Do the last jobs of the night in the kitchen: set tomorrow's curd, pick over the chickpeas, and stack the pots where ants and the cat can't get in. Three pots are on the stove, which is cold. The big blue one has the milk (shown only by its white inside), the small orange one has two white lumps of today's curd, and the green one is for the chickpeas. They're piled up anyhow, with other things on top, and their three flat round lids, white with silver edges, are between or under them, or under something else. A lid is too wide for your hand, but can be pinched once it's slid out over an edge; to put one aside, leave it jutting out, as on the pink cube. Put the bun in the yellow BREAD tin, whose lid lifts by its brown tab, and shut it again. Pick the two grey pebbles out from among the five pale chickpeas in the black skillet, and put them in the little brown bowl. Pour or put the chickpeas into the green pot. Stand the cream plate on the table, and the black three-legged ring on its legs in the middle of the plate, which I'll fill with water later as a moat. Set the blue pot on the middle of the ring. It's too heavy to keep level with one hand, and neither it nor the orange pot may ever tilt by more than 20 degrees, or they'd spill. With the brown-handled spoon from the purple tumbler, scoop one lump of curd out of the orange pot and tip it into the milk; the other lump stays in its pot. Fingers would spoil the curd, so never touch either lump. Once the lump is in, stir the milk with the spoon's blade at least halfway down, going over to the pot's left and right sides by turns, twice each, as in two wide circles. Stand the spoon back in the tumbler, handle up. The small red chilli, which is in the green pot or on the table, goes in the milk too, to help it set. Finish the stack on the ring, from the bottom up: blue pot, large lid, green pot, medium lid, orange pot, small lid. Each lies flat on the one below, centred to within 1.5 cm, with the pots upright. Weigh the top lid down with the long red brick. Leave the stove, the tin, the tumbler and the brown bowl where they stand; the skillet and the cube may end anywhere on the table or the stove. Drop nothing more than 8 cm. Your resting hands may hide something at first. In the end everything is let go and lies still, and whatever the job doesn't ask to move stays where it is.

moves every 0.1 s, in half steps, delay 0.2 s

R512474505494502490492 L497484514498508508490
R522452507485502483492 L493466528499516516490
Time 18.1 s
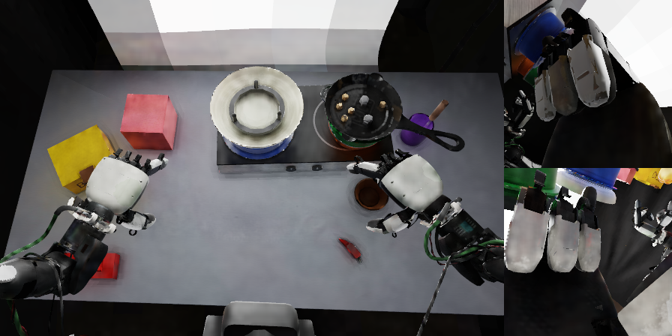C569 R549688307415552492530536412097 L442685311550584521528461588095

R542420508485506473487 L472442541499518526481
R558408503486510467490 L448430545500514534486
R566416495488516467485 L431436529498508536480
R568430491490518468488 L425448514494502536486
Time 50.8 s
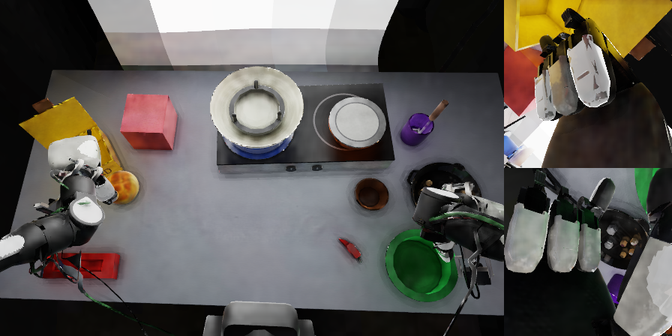C569 R595699281482598492409480463037 L409697323519597517457492590089

L508504498500496490500
L510508498499494488500
L508510494495492488500
L506508496496494492500
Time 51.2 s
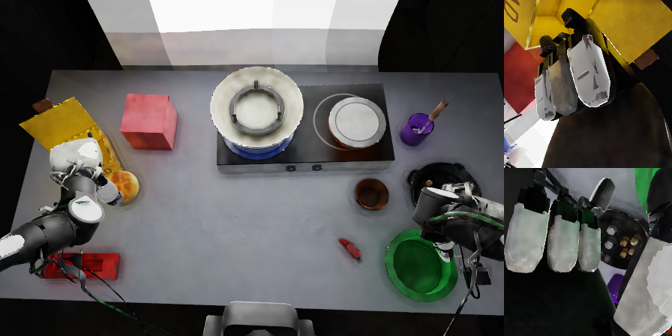C569 R595699281482598492409480463037 L410698322524596517454496588090

hold
hold
hold
hold
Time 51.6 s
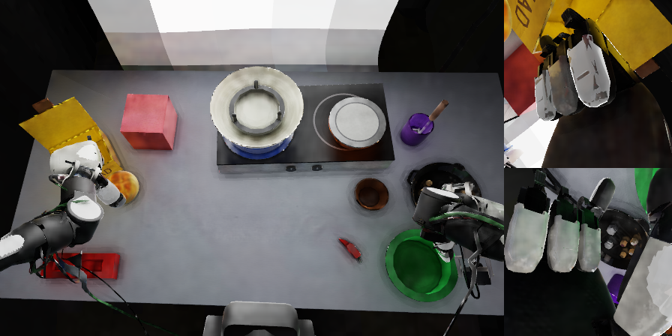C569 R595699281482598492409480463037 L411699321527595516451500587090

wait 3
L500518500
L500536500
L500550496
L502554496
L504554494
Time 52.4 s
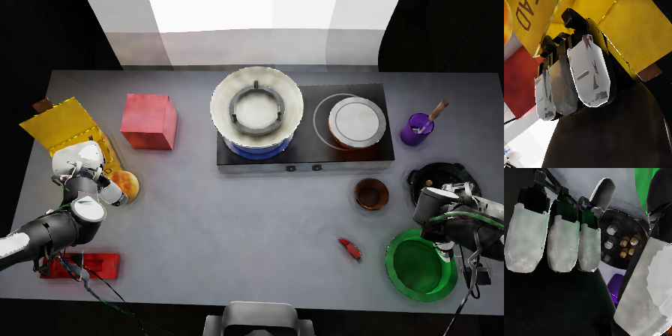C569 R595699281482598492409480463037 L410703322528594518450499586090

L504554494
L504536496498502500460
L508524490496504498460
L506512492498502498460
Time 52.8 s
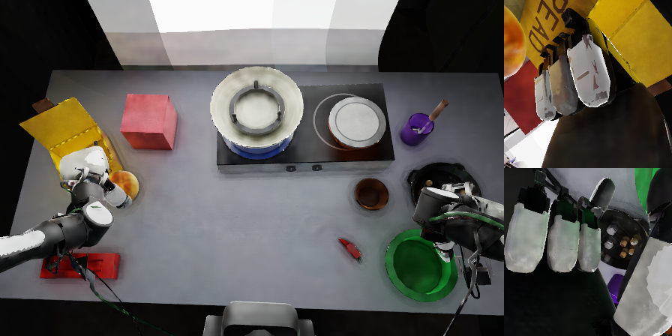C569 R595699281482598492409480463037 L410711323527594519449497586081

L506510490496502500460
L506510490496502500460
L506510490496502500460
L506486490
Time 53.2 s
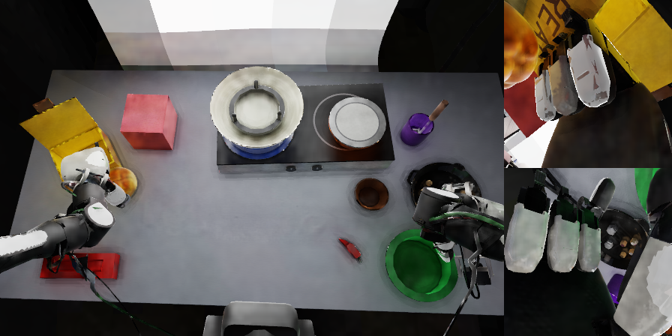C569 R595699281482598492409480463037 L410711323528594519450497586072

L506464490
L506446494
L496432506
L487444517508496502490
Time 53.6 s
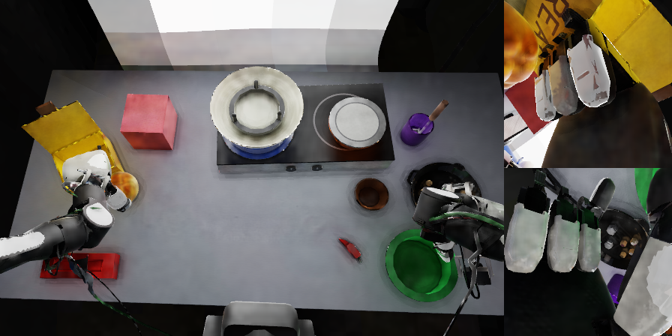C569 R595699281482598492409480463037 L413709319530595512452504588072

L475460521510494506490
L471474517510496508490
L475478515508496508490
L475478515508498508490
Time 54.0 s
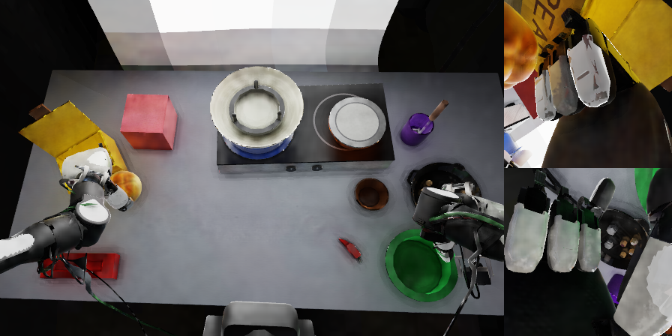C569 R595699281482598492409480463037 L415705319532594512452506588072

L477478517508496506490
L479482513506498506490
L485486511506498506490
L490492508
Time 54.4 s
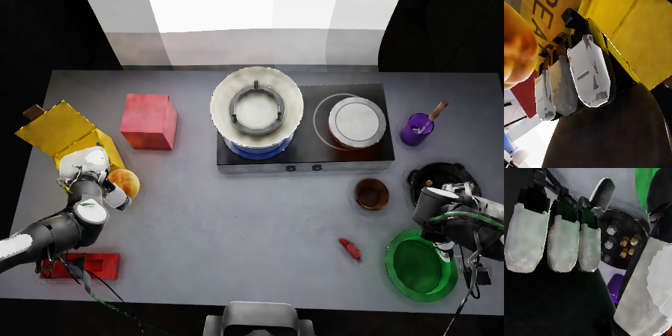C569 R595699281482598492409480463037 L413703320531594514451503587072

L496496504
hold
hold
L500514500
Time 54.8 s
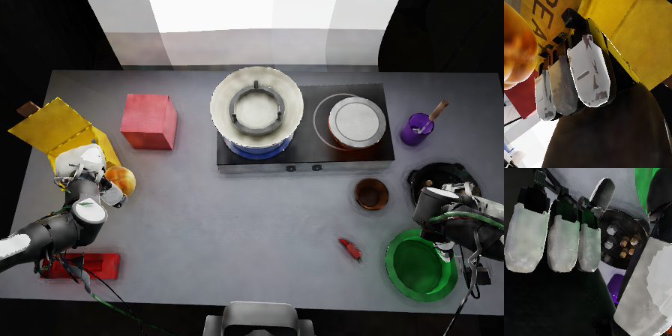C569 R595699281482598492409480463037 L412702320529594516450501587072

L500528500
L498542498
L500546496
L502538496
L504534492
